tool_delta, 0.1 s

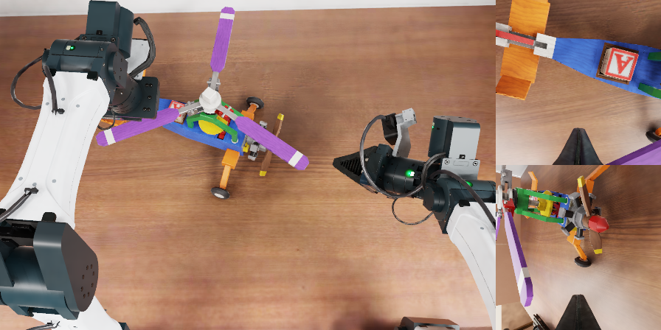R 153 731 282, -77 49 40, 54 84 1, 0. L -194 715 379, 2 96 27, 100 0 -8, 0. Camera 904, -1 93 36, 100 1 0

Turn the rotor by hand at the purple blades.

R500500500500500500500 L467510498499498503500
